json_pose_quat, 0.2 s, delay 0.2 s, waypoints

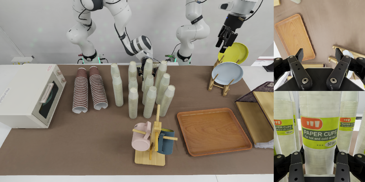R 402 48 144, 100 -7 0, -7 -100 2, 46. L 384 416 361, 23 -9 -97, -94 22 -24, 76. Camera 976 -44 797, -59 3 -81, 2 100 2
{"right": {"position": [0.402, 0.048, 0.144], "rotation": [0.030, 0.706, -0.017, 0.708], "gripper": 0.046}, "left": {"position": [0.384, 0.416, 0.361], "rotation": [0.063, -0.614, 0.780, -0.105], "gripper": 0.076}}

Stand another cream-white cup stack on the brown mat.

{"right": {"position": [0.403, 0.042, 0.142], "rotation": [0.024, 0.707, -0.018, 0.707], "gripper": 0.007}, "left": {"position": [0.380, 0.416, 0.360], "rotation": [0.066, -0.615, 0.778, -0.111]}}
